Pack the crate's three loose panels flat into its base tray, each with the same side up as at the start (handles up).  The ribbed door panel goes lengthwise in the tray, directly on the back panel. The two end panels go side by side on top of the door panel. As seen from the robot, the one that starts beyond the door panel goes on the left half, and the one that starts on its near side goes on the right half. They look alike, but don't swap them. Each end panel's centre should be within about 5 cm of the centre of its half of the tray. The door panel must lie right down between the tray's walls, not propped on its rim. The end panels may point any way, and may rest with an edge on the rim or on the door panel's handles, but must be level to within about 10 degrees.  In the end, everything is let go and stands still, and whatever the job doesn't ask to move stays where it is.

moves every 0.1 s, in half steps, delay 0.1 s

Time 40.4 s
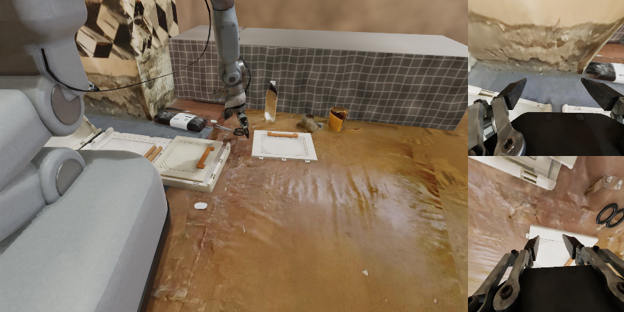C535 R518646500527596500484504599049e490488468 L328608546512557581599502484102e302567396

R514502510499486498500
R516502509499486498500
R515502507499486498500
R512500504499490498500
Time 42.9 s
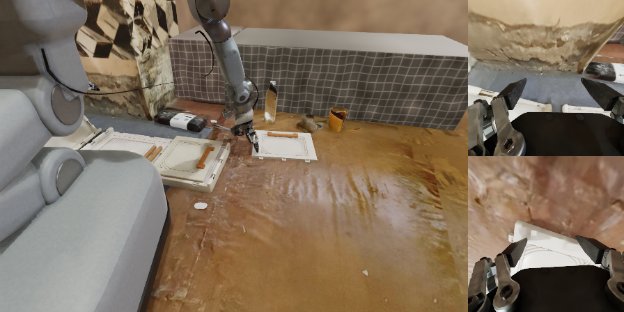C535 R527665502528596502471506595097e484511468 L328608546512557581599502484102e302567396

hold
hold
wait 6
R502504499500506500500
R504506499500512500500
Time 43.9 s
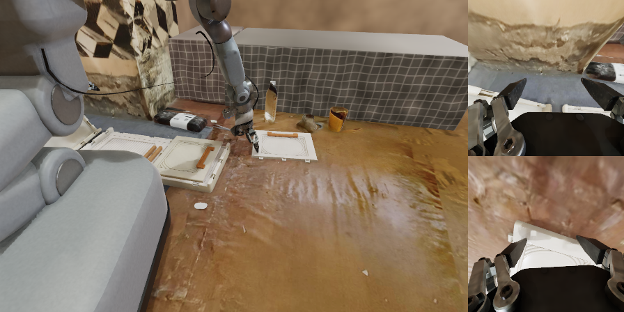C535 R527666502528596502473506596098e484512467 L328608546512557581599502484102e302567396

R506504498500514500500
R506504498501516502500
R505504496501514502500
R504504494500512500500
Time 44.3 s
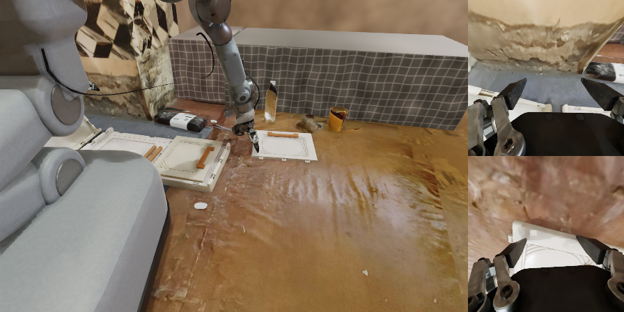C535 R529666502528596499483506598098e484514466 L328608546512557581599502484102e302567396

R505504492500516500500
R507504491500520500500
R509506490501520502500
R508506488499520503500
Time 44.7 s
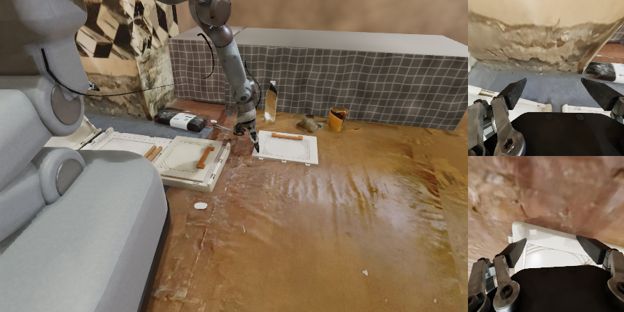C535 R531665502528596496495505600099e484516465 L328608546512557581599502484102e302567396

R508506486499520503500
R508506486500518500500
R506506487500520500500
R505506485499520503500
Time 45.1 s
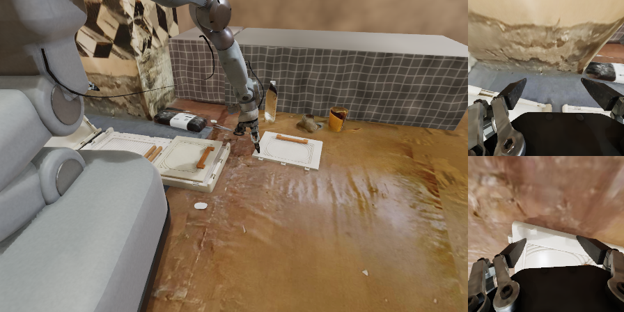C535 R533665501527596493509505599099e484518464 L328608546512557581599502484102e302567396

R506506481499520503500
R507506478499520503500
R508506476499520503500
R509506473498520501500
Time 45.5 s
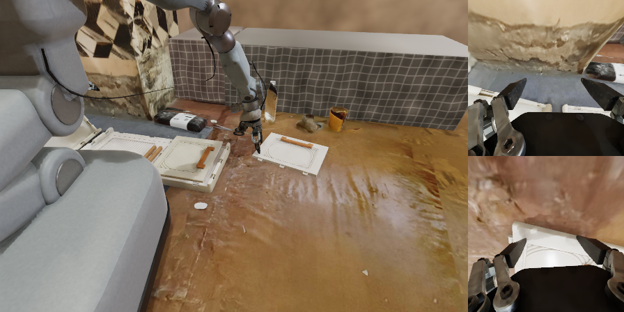C535 R535665499524596490523505597099e484521462 L328608546512557581599502484102e302567396

R508506469498520501500
R508506469499520503500
R507506468499520503500
R505506468499520503500
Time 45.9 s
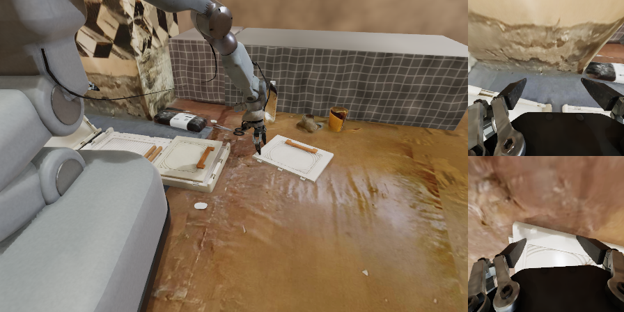C535 R537665495522597487536504593098e485522460 L328608546512557581599502484102e302567396

R503508467499518503500
R503508467500518504500
R501508468498516505500
R501508468497514503500
